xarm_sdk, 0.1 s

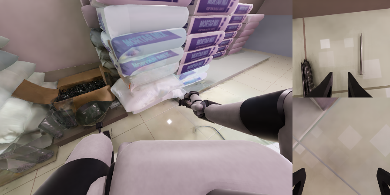R 590 -329 81, 33 -11 -94, -30 -95 0, 89. L 319 393 60, 52 22 -83, 37 -93 -1, 19. Base. Camera 66 61 739, 71 0 -71, 0 -100 -1
right.set_servo_cartesian([589.9, -329.0, 81.2, 179.8, -20.5, -17.5])
right.set_gripper_position(845)
left.set_servo_cartesian([319.3, 392.6, 60.3, -179.4, -34.3, 21.5])
left.set_gripper_position(178)
base.move(0.0, 0.0, 0.0)

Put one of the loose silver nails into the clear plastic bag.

right.set_servo_cartesian([589.8, -329.1, 81.2, 179.8, -20.5, -17.5])
right.set_gripper_position(844)
left.set_servo_cartesian([319.3, 392.8, 60.3, -179.4, -34.3, 21.5])
base.move(9.7, -3.6, -0.6)
